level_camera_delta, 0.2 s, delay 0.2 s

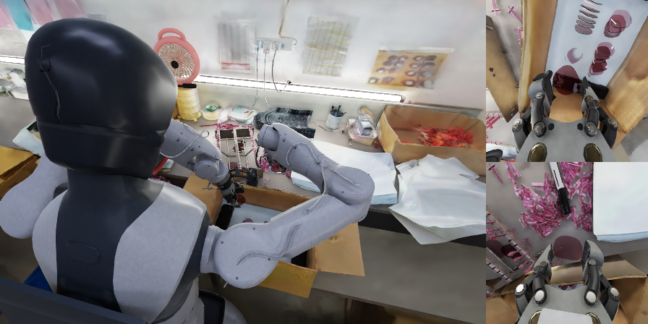R 155 720 672, 18 93 32, 90 -3 -43, 56. L -21 737 512, 38 92 4, 4 3 -100, 49. Camera 935, 0 71 70, 100 0 0

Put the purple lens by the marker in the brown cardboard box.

R500500500500500500459 L523559487498519501460
